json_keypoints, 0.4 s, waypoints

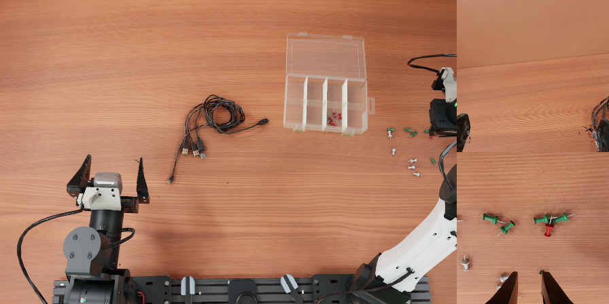R 337 -445 64, -5 2 -100, -9 -100 -1, 18. L 244 240 173, 100 -3 -9, -4 -99 -13, 93. Camera 43 19 881, 30 1 -96, -1 -100 -1
{"right": {"points": [343.8, -447.0, 183.7, 339.0, -425.8, 64.2, 335.7, -463.8, 63.6]}, "left": {"points": [124.7, 243.4, 184.0, 241.8, 183.7, 166.1, 246.6, 295.8, 180.9]}}

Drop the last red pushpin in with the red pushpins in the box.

{"right": {"points": [347.2, -463.2, 136.0, 345.8, -443.8, 16.1, 343.1, -480.9, 15.9]}, "left": {"points": [124.7, 243.5, 184.1, 241.8, 183.7, 166.2, 246.6, 295.9, 181.0]}}
